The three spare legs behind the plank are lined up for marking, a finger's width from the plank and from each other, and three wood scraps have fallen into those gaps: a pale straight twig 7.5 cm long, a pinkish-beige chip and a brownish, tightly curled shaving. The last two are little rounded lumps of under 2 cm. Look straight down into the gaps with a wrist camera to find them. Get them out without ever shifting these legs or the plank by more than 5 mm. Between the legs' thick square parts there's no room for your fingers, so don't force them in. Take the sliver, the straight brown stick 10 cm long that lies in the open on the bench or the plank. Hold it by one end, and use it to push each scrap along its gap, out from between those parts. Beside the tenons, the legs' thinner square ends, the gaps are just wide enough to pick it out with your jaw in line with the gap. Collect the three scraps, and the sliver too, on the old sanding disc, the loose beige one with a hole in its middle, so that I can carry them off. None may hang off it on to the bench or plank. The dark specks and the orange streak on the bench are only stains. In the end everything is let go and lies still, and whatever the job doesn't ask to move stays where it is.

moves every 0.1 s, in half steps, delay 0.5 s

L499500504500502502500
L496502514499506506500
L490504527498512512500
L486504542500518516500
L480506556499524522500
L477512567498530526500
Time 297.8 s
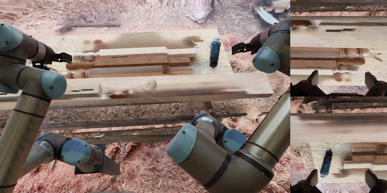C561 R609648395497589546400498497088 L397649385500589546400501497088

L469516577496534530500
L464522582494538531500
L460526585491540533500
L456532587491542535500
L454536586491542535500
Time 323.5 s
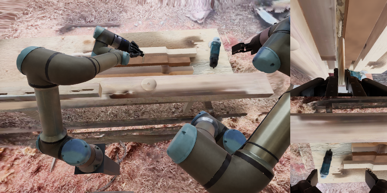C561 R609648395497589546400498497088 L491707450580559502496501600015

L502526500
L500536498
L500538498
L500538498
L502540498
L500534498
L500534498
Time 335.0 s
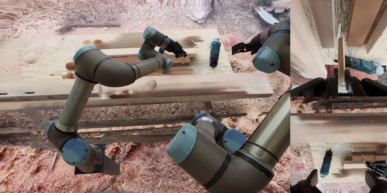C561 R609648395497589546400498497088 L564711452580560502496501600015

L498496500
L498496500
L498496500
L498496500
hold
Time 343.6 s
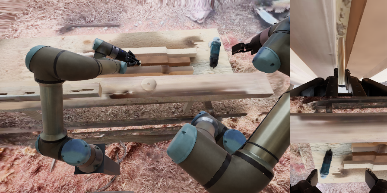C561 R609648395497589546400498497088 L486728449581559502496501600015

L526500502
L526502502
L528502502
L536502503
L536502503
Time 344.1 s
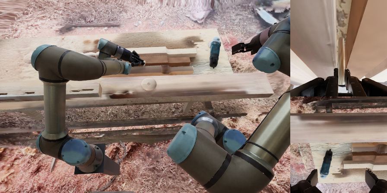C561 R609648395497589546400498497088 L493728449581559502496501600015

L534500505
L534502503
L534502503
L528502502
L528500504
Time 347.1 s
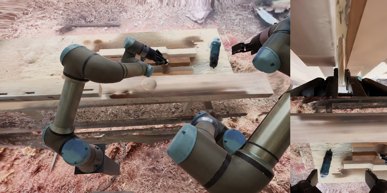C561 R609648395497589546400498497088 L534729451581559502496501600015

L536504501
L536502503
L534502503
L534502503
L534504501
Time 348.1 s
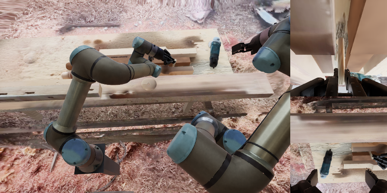C561 R609648395497589546400498497088 L548728451581559503496501600015

L496484499
L496472501
L496466501
L496466499
L496464499
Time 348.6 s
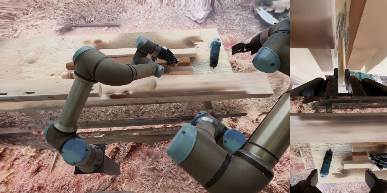C561 R609648395497589546400498497088 L552728451581559503496501600015

L496476499
L494482499500500516490
L492484499500500530490
L492478501500500542490
L494476501498500540490
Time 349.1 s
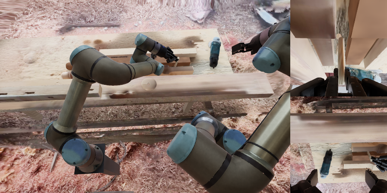C561 R609648395497589546400498497088 L551722452581559503496501600015

L494476501498500542490
L492476499498500542490
L492476499500502542490
L492476499500502540490
L494476501500502540490
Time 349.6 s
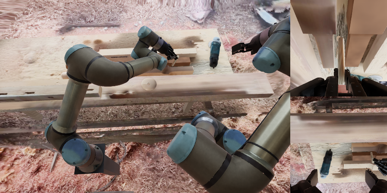C561 R609648395497589546400498497088 L549718451568573502496501600015

L494478501498500542490
L494482501498500542490
L492482499498500542490
L492482499500500542490
L492482499498500542490
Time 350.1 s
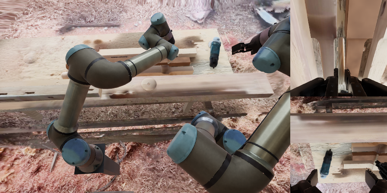C561 R609648395497589546400498497088 L547713451541591501496501600015

L496490499500500526490
L500498500498500512490
L500506500
L504498503
L500504500
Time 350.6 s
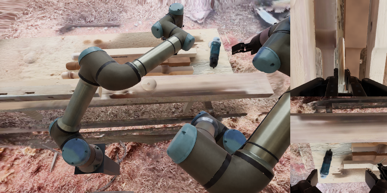C561 R609648395497589546400498497088 L544708451508600500496501600015

L500504500
hold
hold
hold
hold
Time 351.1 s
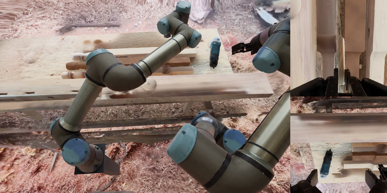C561 R609648395497589546400498497088 L544707451500600499496501600015

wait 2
L496506487499498504490
L482520453498498514490
L457534405494498529490
L430540363494498544490
L403542341495500554490
L387536339498502556490
L385524355499504552490
L399512385502504543490
L429504428502504529490
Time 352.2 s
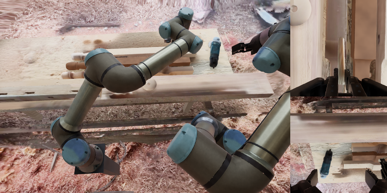C561 R609648395497589546400498497088 L539712441488599496495503600015

L464498467502502512490
L489496490
L498494498
L500496500
L500496500
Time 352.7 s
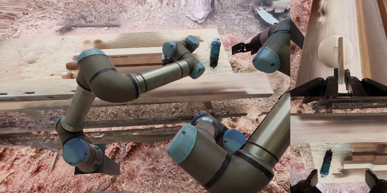C561 R609648395497589546400498497088 L516719409451587496495502600015

L500496500
hold
hold
hold
hold
L494510499
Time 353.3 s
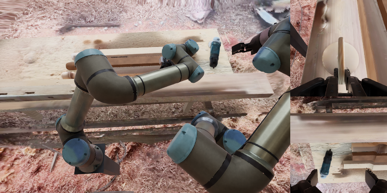C561 R609648395497589546400498497088 L513719407448586497495501600015

L486520498
L482528500
L480528501
L484528502
L486528500
L492524501
L494520501
L498518502
L498516502
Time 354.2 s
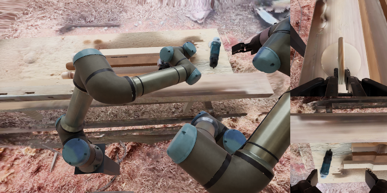C561 R609648395497589546400498497088 L510723406448585497496501600015

L500514502
L500508502500500500526
L500506500500500500526
L500504500500500500526
L500504500500500500516
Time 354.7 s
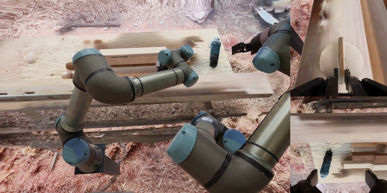C561 R609648395497589546400498497088 L509727406449586497496501600015

L500490502500500500540
L500478500500500500540
L498466500500500500540
L498462500500500500534
L500462500500500500523
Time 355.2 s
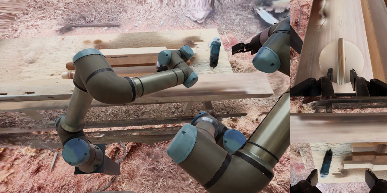C561 R609648395497589546400498497088 L509728406449586497496501600038

L500466500500500500511
L500478500
L500488500
L500496500
L500496500
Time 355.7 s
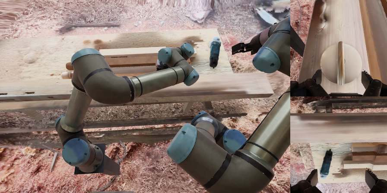C561 R609648395497589546400498497088 L509724406448586497496501600083

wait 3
L489494509500498500500
L457488534500490500500
L410478568500478498500
L359466600501466496500
L313456613501458494500
L270450618501450494500
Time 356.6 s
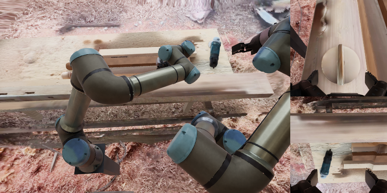C561 R609648395497589546400498497088 L508720406448586497496501600088

L235444609503446494500
L207440591503442496500
L307460550503462496500
L298460531503460496500
L272456513503456496500
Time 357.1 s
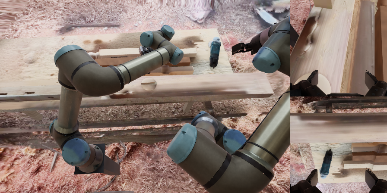C561 R609648395497589546400498497088 L481714425452587486474501596088

L297462510502462498500
L311464492502464498500
L303462477503462496500
L246450457505450497500
L295458449505460497500
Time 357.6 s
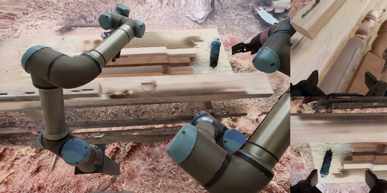C561 R609648395497589546400498497088 L428703440463589472441501581088

L347468453504470499500
L407480469502482498500
L460490484500492500500
L493498495
hold
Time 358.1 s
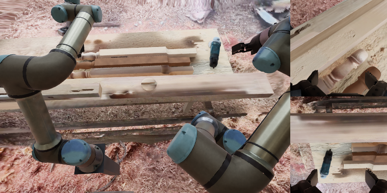C561 R609648395497589546400498497088 L378694436476590464417500557088

hold
hold
hold
R501502504
R504508517495500503500
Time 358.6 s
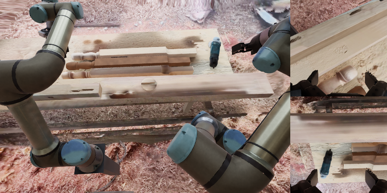C561 R609648395497589546400498497088 L362690430480591462412500547088

R507518537489500505500
R508530560485500508500
R505544579481498507500
R499560597477498509500
R489580611473498506500
R475600624469500506500
R460620630467498502500
R442638631468498500500
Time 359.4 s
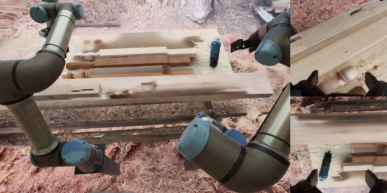C561 R610652402494592540400494497088 L362690430480590462412500547088

R424656625470498496500
R410666613471498492500
R402670597473496490500
R398666579475496489500
R405654560481496489500
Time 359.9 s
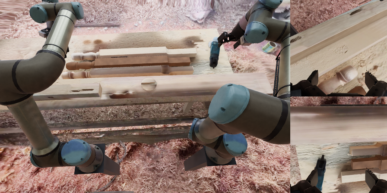C561 R605673429489598518401489498088 L362690430480590462412500547088

R416632541485498490500
R436602525489498490500
R458564514493498495500
R481528505
R495508503
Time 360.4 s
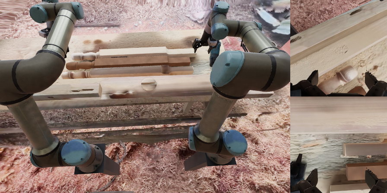C561 R584710451495600496400495497088 L362690430480590462412500547088

hold
hold
hold
hold
R499510494500502500500
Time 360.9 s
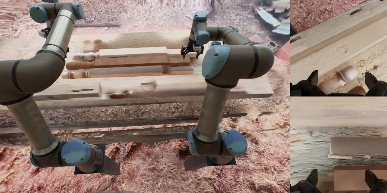C561 R573727456500599489400500496088 L362690430480590462412500547088

R498520488500506500500
R498530482500508500500
R498528484500508500500
R500524486
R499524490
R501528494
R501534496
R501534496
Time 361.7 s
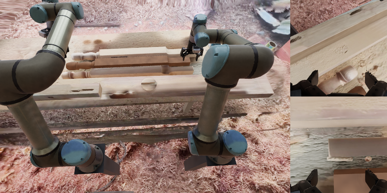C561 R573731454500599489400500499088 L362690430480590462412500547088

R501534494
R501530494
R501530496
R501532496
R501534496
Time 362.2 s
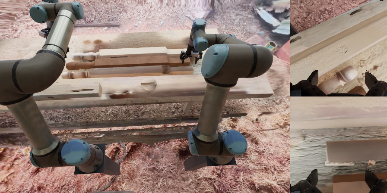C561 R573736453500599489400500500088 L362690430480590462412500547088

R501534494
R501534494
R501530494
R501524496
R500518498
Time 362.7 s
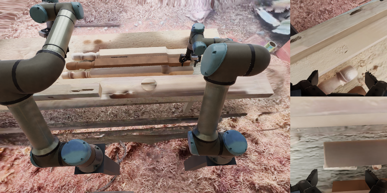C561 R573744452500599489400500500088 L362690430480590462412500547088

R500512498
R500508498
R500504498
R502504498
R502502498500502500460
